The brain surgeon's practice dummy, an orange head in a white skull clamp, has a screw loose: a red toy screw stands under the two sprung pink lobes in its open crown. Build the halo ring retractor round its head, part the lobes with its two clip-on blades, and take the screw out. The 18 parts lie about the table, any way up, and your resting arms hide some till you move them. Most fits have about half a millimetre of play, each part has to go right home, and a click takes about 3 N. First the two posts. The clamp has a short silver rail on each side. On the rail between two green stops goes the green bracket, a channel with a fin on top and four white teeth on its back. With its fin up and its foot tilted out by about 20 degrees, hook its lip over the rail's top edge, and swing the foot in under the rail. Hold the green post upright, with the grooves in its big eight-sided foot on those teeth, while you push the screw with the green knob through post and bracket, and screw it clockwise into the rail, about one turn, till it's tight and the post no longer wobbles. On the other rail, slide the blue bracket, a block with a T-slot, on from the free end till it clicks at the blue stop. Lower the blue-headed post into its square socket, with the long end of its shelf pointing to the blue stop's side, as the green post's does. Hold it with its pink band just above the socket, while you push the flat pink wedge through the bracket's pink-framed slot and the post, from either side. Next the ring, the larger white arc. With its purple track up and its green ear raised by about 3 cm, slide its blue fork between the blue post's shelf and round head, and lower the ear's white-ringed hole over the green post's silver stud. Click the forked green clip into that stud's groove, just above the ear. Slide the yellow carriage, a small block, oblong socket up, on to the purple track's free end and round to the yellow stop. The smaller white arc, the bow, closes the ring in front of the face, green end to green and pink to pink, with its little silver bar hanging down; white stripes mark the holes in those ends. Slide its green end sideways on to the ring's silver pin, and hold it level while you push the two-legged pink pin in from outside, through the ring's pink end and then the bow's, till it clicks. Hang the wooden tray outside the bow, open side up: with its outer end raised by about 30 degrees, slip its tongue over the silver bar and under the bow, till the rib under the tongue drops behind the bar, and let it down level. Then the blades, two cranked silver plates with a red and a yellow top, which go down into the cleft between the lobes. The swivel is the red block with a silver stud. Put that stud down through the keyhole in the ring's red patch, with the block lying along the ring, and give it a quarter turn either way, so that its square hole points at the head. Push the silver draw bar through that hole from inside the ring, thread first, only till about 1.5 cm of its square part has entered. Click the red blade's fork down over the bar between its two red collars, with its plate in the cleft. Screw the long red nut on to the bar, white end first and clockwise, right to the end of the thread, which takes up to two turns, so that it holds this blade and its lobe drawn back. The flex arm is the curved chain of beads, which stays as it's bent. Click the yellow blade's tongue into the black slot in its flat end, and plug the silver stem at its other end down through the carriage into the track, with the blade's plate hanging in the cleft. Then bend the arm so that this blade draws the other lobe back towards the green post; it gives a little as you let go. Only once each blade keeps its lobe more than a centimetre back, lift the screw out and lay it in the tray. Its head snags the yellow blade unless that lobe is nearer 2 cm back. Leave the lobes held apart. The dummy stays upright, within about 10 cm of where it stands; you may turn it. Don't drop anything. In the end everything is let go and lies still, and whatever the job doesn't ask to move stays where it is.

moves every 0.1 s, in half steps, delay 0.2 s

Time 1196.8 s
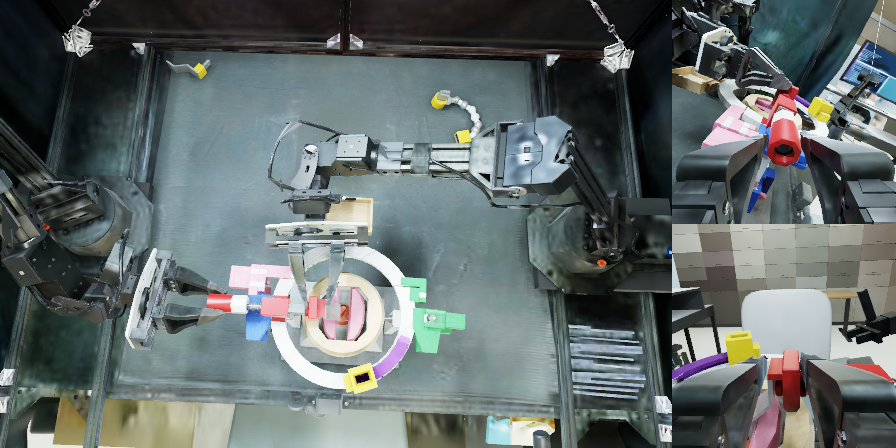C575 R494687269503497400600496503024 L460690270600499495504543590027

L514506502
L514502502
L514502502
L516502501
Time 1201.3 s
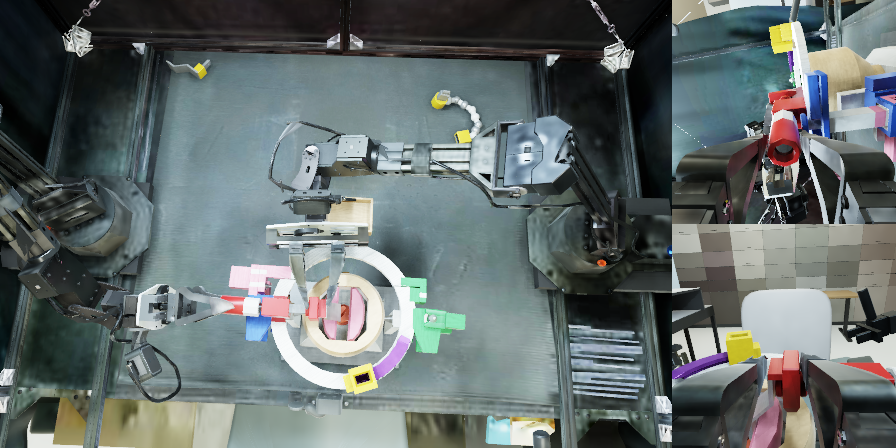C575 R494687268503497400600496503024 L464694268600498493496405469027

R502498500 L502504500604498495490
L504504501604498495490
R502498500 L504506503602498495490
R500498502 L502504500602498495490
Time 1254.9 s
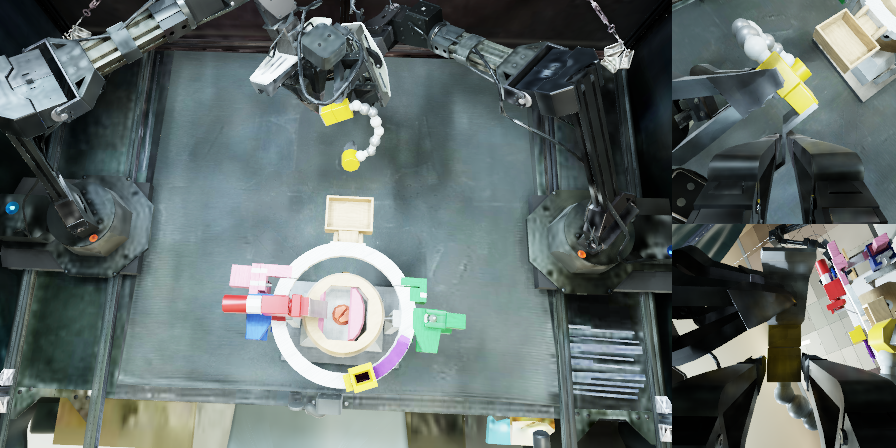C575 R502682344457479412461417539026 L493691348539583459561511578002

R497502495 L506498499
R497500495 L506498499
R495500495 L500500500500500500498
R495500495
R495500495
R495502495
R495500495
R495500495
R495502495
R496500497
R495500495
R495500495
R495500495
R495500495
R495500495
R496500497 L498500498
R495500495
R495500495
R496500497
R495500495 L487506496
R496500497 L485506495
R496500497 L483506495
L482506497
L482506499
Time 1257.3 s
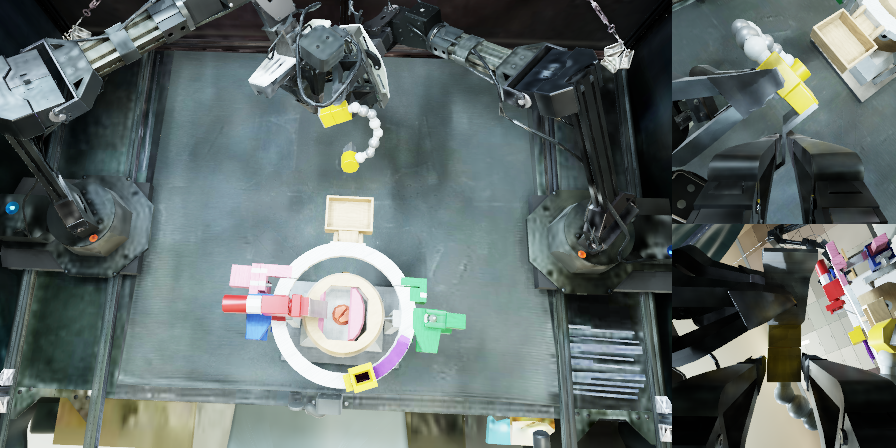C575 R501682343457480412461417539026 L493691347539582458562511578002

L482506501
R503498505 L480506501
R503498505 L480506501
R503498507 L481506503
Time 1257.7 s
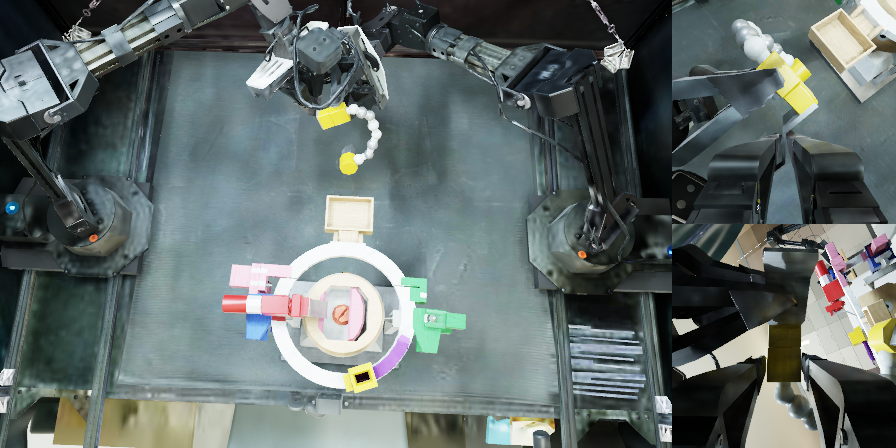C575 R501682343457480412460417539026 L492692346540582458562510578002

R505498507 L483504505
R505498507 L483504505
R505498507 L483506505
R505498507 L483506505
R505498509 L483506505
R505498507 L500500500500500500498
R505498507 L500500500
R505498507
R503498507 L496502501
R505498507 L496502501
R505498507 L496502501
R503500509
R505500509
R505498507
R503500509
R503500509
R503500509
R503500509 L498500500500500502518
R505498507 L500502500500500502518
R503500509 L500500500500500500513
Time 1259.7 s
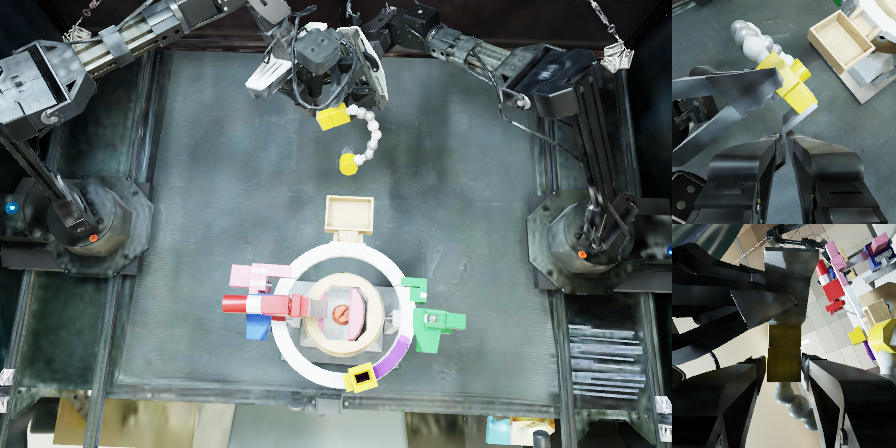C575 R501682342457480412460417539026 L492692346540582458562510578006

R503500509 L505498497
R503500509 L505496497
R503500509 L507494497
R503500509 L507496497
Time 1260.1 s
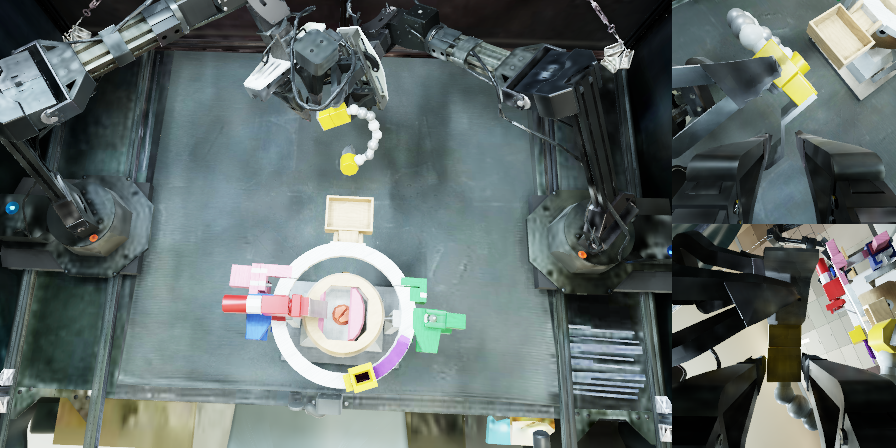C575 R501682342458479412460417539026 L491692347539582458562510578019

R503502509 L507494497
R503500509 L507494497
R503500509 L507494497
R501500506 L507494497
R501500506 L507494497
R503500509 L505494497
R503500509 L505496497
R503502509 L504496499
R503500509 L504496499
R501500506 L502496498
R501500506 L502496498
R503500509 L502496498
R503500509 L502496498
R503500509 L502496498
R501500506 L502496498
R501500506 L502496498
R501500506 L502496498
R501500506 L502496498
R501500506 L502498498
R501500506
R501500506
R501500506
R501500506
R501500504
hold
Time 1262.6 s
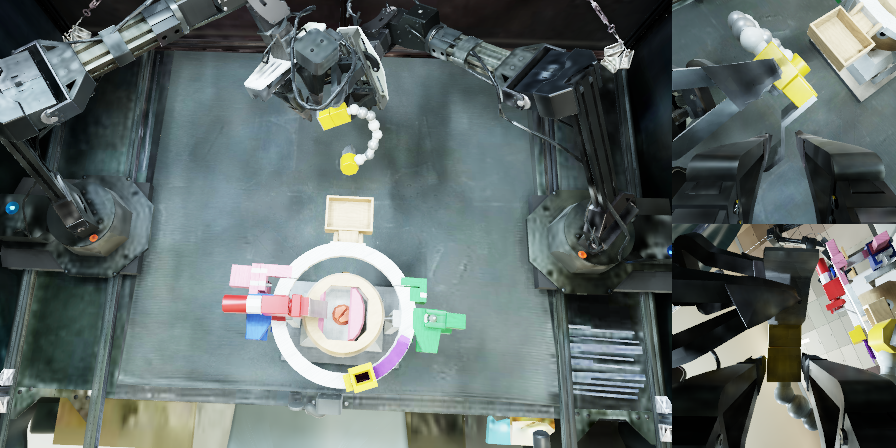C575 R501682342457479412461417539026 L491692346540582458562510578019

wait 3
L498496502
L495492503
L485474514
L476458524502498502500
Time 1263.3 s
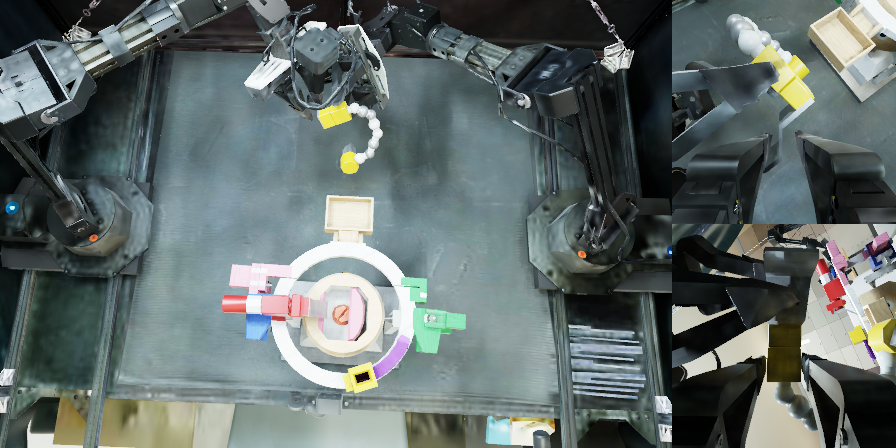C575 R501682343457479412461417539026 L491692347540582458562510578019

L451450547514486515533
L432448564528474527533
R497486504495502503490 L431448545544468528520
R495472505491502507490 L440452520554468526500
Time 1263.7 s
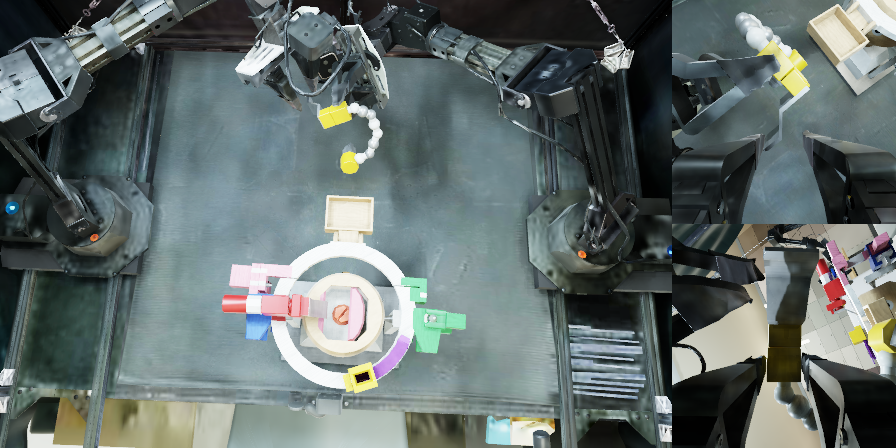C575 R501682343457479412461417539026 L487686351536585463559510580039

R493442515480504513490 L462450471562474515500
R492414521469506517490 L479450434568480506500
R495400528462506520490 L487442419569488485500
R499396530462506522490 L491432421568494471500
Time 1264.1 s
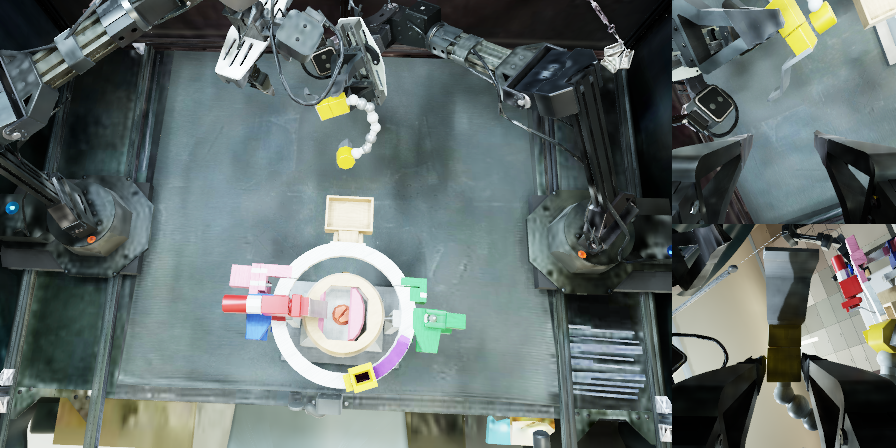C575 R500674346456468416467419548026 L478676351528596504540484590051

R502414523470504519490 L515444434561498462500
R506434515479502517490 L541462440554500458500
R504460503488500510490 L571494441541504464500
R503476496495498505490 L587514442532508469500
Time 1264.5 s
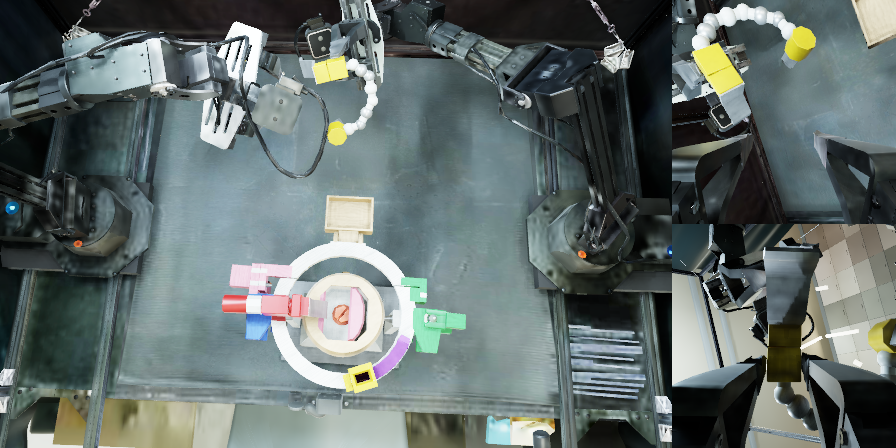C575 R500662351456450425478425563026 L479666338544583534531450581051

R499486492 L573522456522508477500
R500488490 L555524465516508487500
R500490490 L531520483511504496500
R500490490 L515518492508502499500
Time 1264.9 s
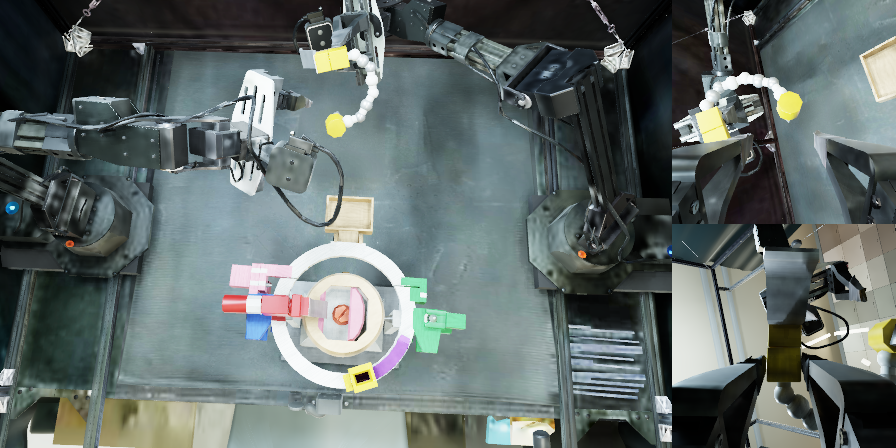C575 R500659353457446427481427565026 L491665328561566544521433571051

R500490490 L508518501
R500490490 L506518501
R500492490 L504516501
R499496494 L504516501
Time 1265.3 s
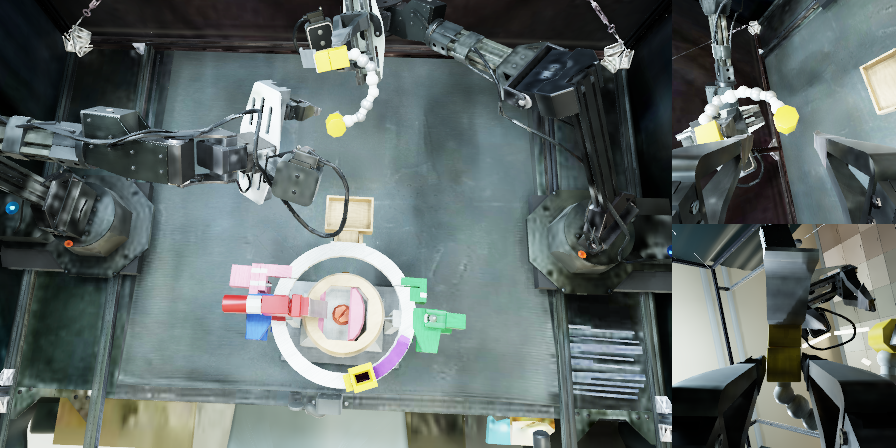C575 R500659352458446427480427566026 L494666327563563545521431569051

R499498494 L504516501
L504516501
L502512500
L502506500
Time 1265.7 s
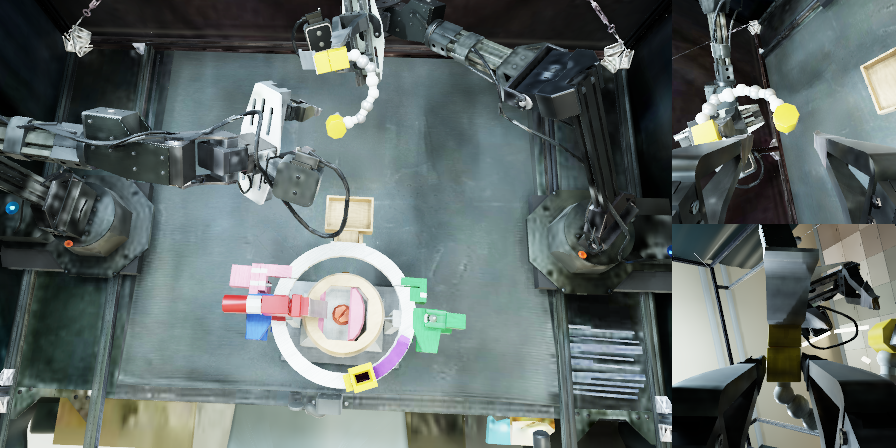C575 R500658352458446427480427565025 L494667327563563545521430568051

L502504498
hold
hold
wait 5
L507510509
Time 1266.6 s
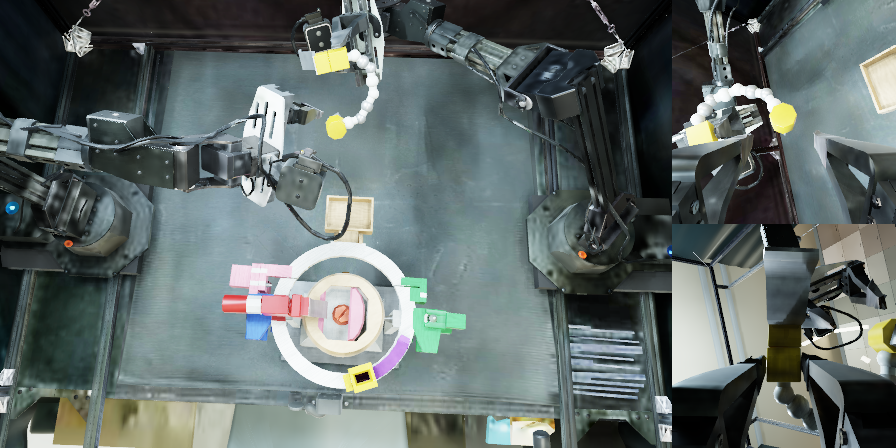C575 R500658351459446427480427565025 L494668327562563546521430568051

L515518517
L520520524
L517520529
L510514524
L509514520
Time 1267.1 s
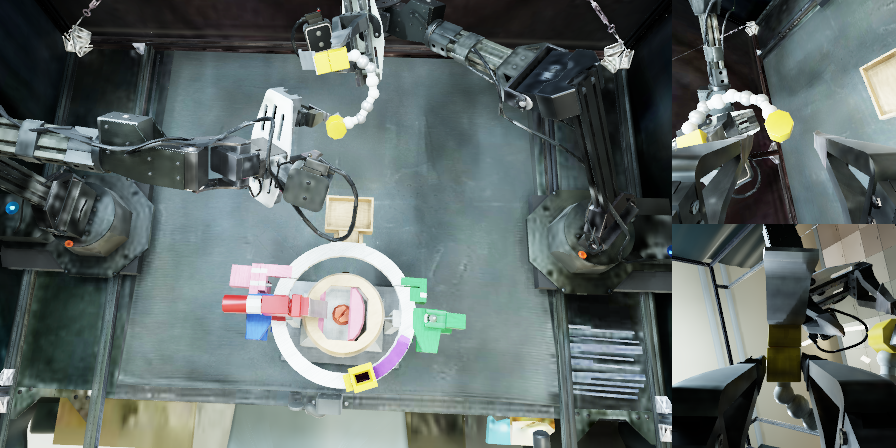C575 R500658351459446427480427565025 L497671328563563545522430568051

L509510516
L509510518
L509510520
L509510520
